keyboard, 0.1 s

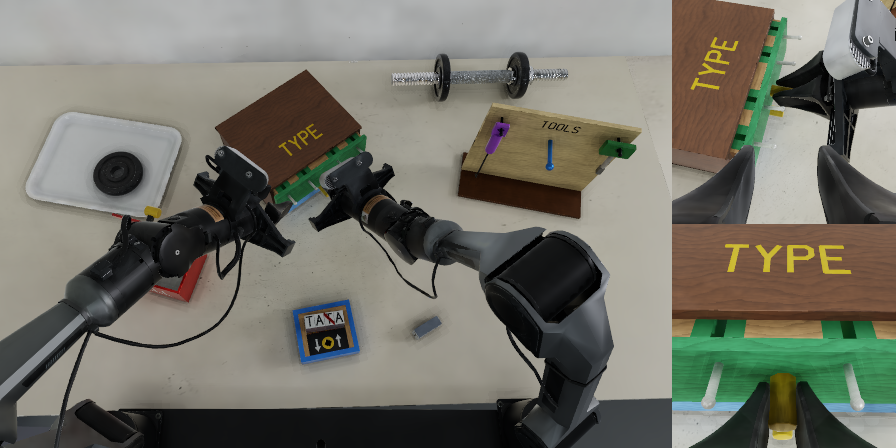R -6 782 405, -53 53 66, 78 0 63, 14. L -88 663 312, 47 67 57, 77 0 -64, 36. Camera 865, 0 92 38, 100 -1 0

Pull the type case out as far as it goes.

R> d5 s7 x9 L> x1
